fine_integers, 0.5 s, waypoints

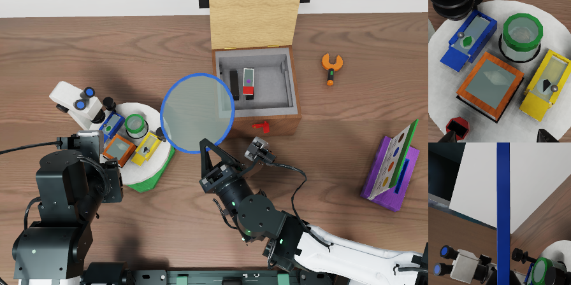R 256 52 261, 87 49 -2, 19 -37 -91, 4. L 228 251 239, 71 1 -70, 2 -100 1, 41. Camera 19 23 914, 35 2 -94, 0 -100 -2
25602,5236,26071,-16303,5284,-11385,386,22840,25065,23921,-28985,-379,-12094,4118

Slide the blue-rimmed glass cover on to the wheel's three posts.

18436,17398,20403,-14994,4623,-4839,0,22843,25054,23925,-28989,-391,-12096,3972
